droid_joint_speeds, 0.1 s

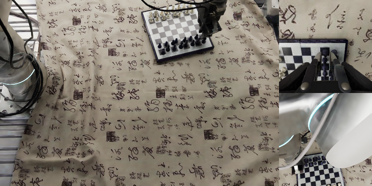R joints 21 -35 7 109 -7 53 18, 577 181 41, 0 0 -100, 24 -97 0, 15. Camera 357 -353 836, -1 37 -93, 100 -1 -1

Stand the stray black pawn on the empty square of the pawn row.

[0.00, 0.00, 0.00, -0.02, 0.01, -0.02, -0.02, 0.81]
